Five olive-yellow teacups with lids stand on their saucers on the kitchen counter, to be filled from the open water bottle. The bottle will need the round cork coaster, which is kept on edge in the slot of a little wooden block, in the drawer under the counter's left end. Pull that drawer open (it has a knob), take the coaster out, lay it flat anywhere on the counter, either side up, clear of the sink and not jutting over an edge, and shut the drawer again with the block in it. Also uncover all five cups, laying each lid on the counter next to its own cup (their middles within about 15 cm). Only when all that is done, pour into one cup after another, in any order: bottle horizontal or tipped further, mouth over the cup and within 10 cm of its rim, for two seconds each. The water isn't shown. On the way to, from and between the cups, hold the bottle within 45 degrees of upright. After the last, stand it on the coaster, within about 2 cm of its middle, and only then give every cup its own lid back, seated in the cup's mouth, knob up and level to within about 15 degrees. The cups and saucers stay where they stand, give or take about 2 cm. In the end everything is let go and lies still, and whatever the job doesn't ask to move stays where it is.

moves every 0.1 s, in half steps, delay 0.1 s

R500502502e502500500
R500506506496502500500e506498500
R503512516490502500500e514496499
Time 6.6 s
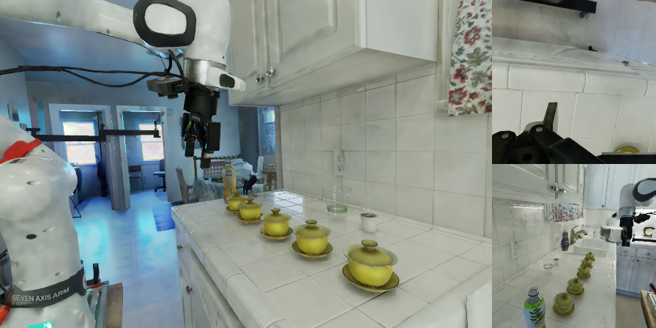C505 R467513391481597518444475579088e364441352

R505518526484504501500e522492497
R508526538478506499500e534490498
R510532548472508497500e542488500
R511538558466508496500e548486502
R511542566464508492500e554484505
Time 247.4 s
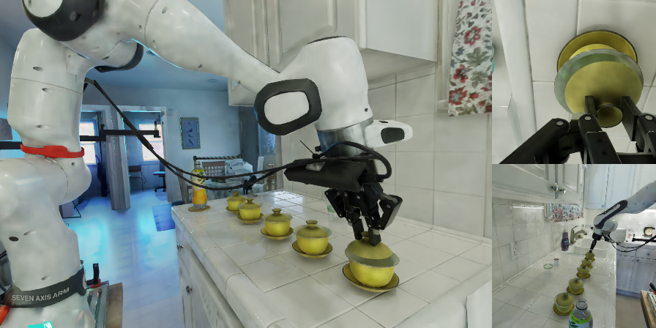C505 R552548361525596515449500586028e427442372

R506494500
R502496502
hold
hold
hold
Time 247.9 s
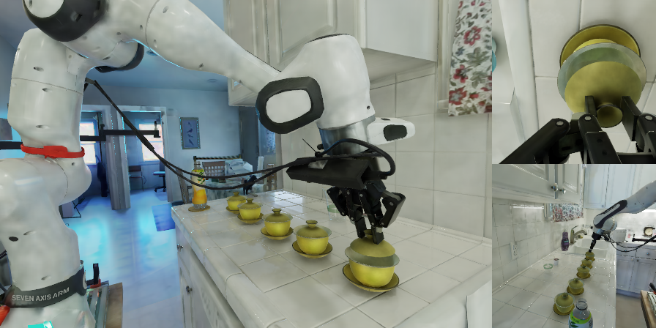C505 R553548361526596514449500586028e428442372

hold
R496510498
R494520496
R494526494
R496526496
R498524498
R500518498
R500514498
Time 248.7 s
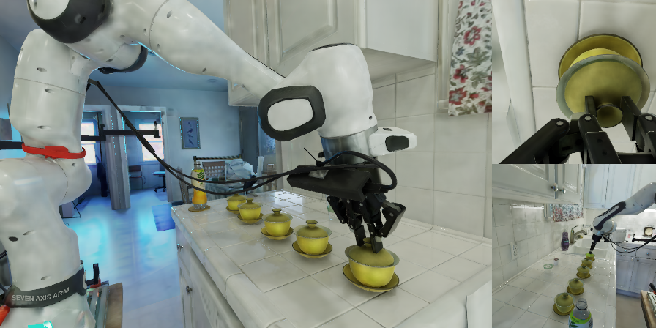C505 R552552361523596515449499586028e429443372

R500510498
R500506498
R500506498
R498506498
R498504498
R496504500498500498518
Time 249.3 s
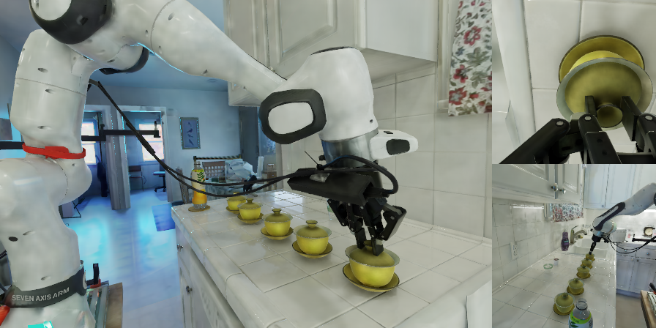C505 R553552361524596515449499586028e430443372

R494504500498500500518
R494504500498500500518
R494504498498500500511
R494502498
R494500498
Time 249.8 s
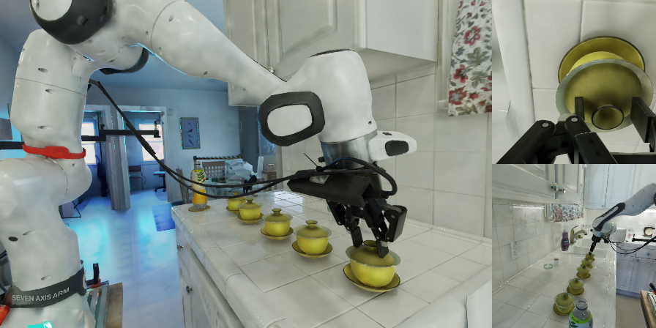C505 R552553361525596515449500586046e430443372

R496498498
R496496500
R498496500
R498496500
R498496500
R498496500
R496464500
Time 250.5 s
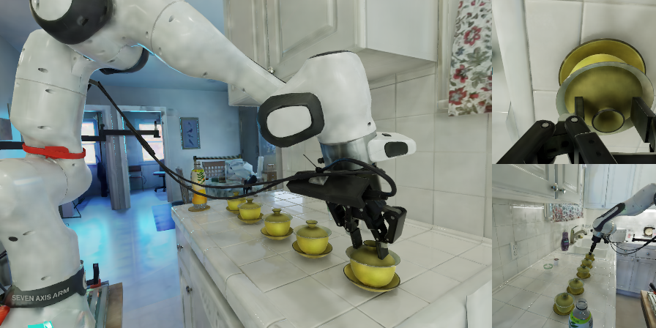C505 R552553361525596514449500586046e429443372

R494432502
R478400503502500500540
R460380506504502504540
R444372507504504506539
R434372503504504506530
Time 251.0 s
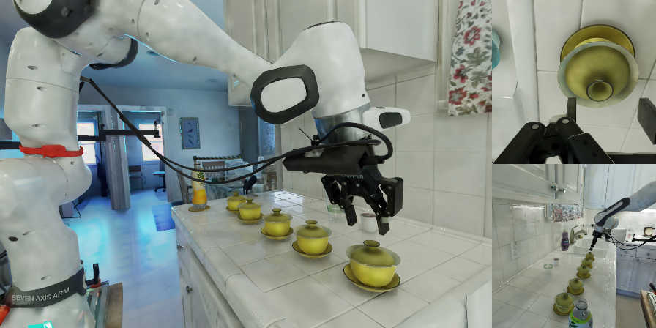C505 R550538361526595514447502585066e421440372

R436392503502504506522
R440414503502504506513
R454452502502506506500
R470482501502506506500
R480502501502504508500
